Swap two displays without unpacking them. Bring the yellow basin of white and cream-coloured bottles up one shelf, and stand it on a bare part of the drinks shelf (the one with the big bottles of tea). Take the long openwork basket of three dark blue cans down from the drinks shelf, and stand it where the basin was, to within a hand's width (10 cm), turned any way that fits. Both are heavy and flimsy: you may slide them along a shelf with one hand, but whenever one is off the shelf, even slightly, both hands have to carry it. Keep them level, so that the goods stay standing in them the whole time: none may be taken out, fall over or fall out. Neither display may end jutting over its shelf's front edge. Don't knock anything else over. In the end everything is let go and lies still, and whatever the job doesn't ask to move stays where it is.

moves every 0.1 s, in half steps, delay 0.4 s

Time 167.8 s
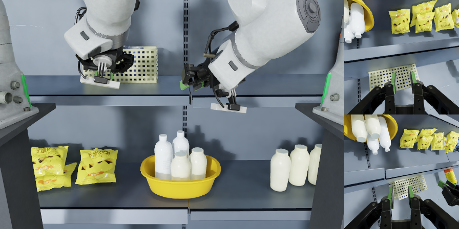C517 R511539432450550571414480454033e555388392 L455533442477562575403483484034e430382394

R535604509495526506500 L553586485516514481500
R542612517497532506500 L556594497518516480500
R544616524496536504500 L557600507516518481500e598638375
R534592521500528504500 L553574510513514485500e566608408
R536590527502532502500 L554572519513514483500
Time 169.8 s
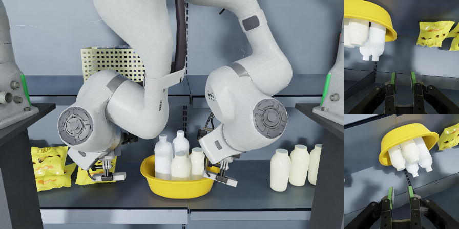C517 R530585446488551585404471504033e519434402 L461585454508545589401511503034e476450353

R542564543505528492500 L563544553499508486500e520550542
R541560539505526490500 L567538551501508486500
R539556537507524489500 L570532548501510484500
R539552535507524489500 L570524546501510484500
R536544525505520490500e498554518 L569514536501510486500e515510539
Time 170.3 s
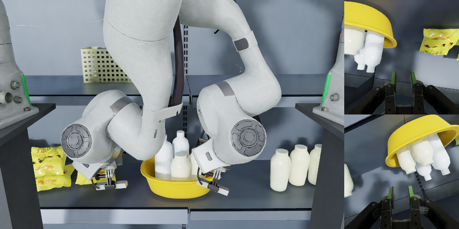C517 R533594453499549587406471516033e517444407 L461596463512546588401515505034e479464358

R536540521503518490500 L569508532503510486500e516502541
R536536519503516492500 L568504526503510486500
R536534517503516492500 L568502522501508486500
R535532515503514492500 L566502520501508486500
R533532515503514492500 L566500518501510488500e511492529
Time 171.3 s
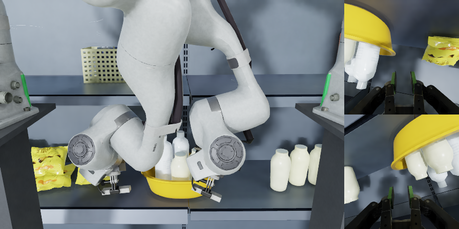C517 R536602460511547588407473526033e518452413 L462606472516547587402519507034e482474369

R531520505501510492500 L565488507503510488500
R531518505501510492500 L565486507503510488500
R531518505503510494500 L565486507503508488500
R526518504501508494500 L555486505501506492500
R518514502502504496500 L537488505501504494500
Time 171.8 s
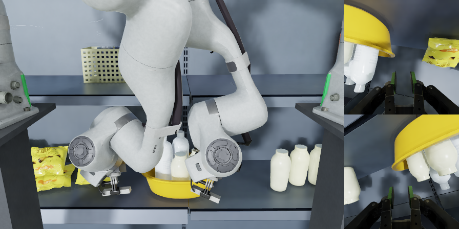C517 R536603461513547588408473527033e518454414 L462607474515547587402519507034e483475372

R508508501 L520486504
L508488499
R496496498 L502490496
R496494498 L498492496
R496492498 L496492496
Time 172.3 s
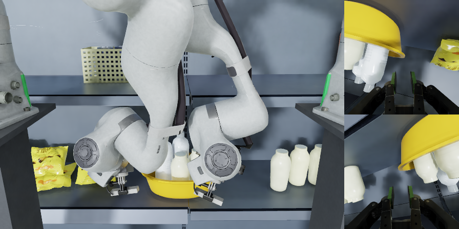C517 R540606461518546587408476531033e518457414 L470607475521545587404524511034e483475372

R496494498 L494494499
R498494498 L492494499
R498494498 L494494499
R498494500 L496496498
R500494500
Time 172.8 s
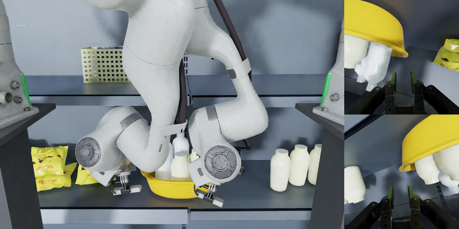C517 R540606461518546587408476531033e518458414 L471606475522545587404525511034e483474372

R500494502
R502494502
R500494500
R500494500
R500494498
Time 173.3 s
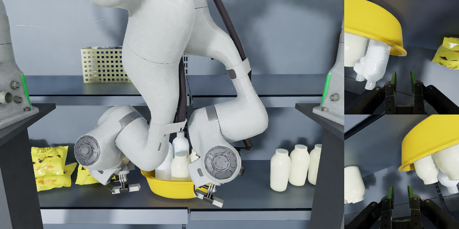C517 R540606461518545587408476531033e517458413 L470605475521545587404525511034e483473372

R502496498
R502496498
hold
hold
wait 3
R501512516 L503512516
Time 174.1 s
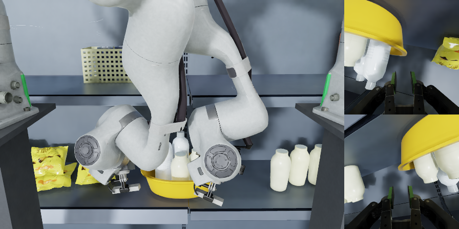C517 R540605461518545587408476531033e517457413 L470605475521545587404525511034e483473372

R501512516e503510508 L503512516e496520500
R505522532 L507522532
R504534550 L510536551
R505546564 L512552567500502500500e500558550
R503548554 L507552562
R500560550 L503560560
R500566544 L507558554
R497562536498494500500 L510552541
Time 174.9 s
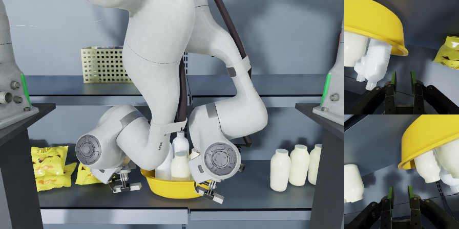C517 R541605466519545587408476532033e518458414 L472606477523545587404525513034e483474374

R495564533498494500500 L511550535
R492562529498494498500 L511548529
R490560525498492498500 L510546527
R492554523498492498500 L508542523
R494552521498492498500 L504540524
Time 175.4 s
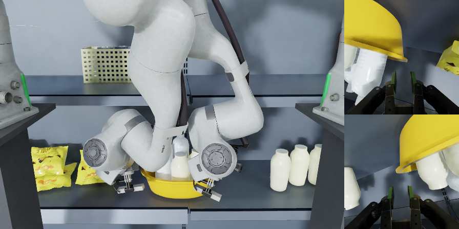C517 R542610472520545587409475534033e519461417 L473612484522545587404526511034e484480380

R494550521498492498500 L504540524
R494550523498492498500 L502540524
R494552523498492498500 L502540524e493532531
R496548520496492498500 L500536522e494530527
R498544518496492498500 L500532520
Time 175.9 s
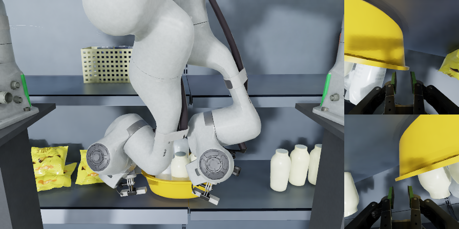C517 R541613474520544587409475534033e519465418 L474615486523545586404526512034e483483383

R499538516498492498500 L499528516
R499534514498492498500 L499526512
R497534512498492498500 L497526510
R497532512498492498500 L497524508
R501530512 L497522508
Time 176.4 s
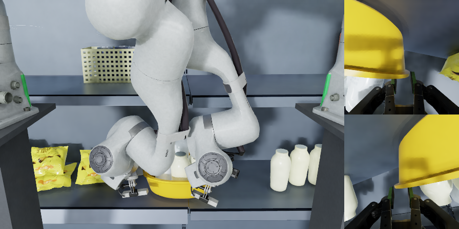C517 R540616475520545587409475534033e520468419 L475617488523545586404526512034e483484385

R503522508 L497518508
R500512504 L497510506
L498502504
R494494499 L500496502
R496492498 L502494500
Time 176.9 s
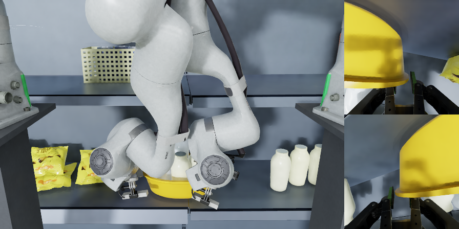C517 R541620477518545587408476531033e520471420 L475620489523545586404525513034e482486386

R498490498 L502494498
R498490496 L500494498
R498490496 L500494496
R498490496 L500494496
R498490496 L500494496
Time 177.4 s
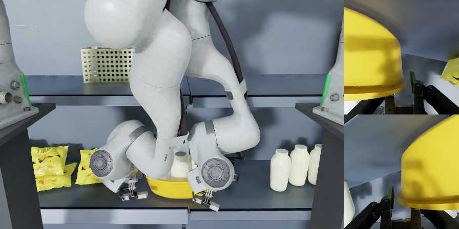C517 R541621477518545587408476531033e521472421 L475621490523545586404525513034e482488387

R498490498 L500494496
R500490498 L500494496
R502492498 L500494496
R502494498 L500494496
R502496498 L500494496
L498496496
L498496498
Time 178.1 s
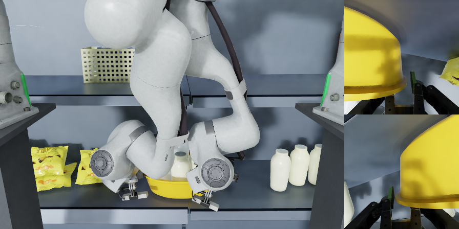C517 R540621477517545588408476531033e521472420 L475621490523545586404525512034e482488387

L496496498
L496496498
L498496498
hold
hold
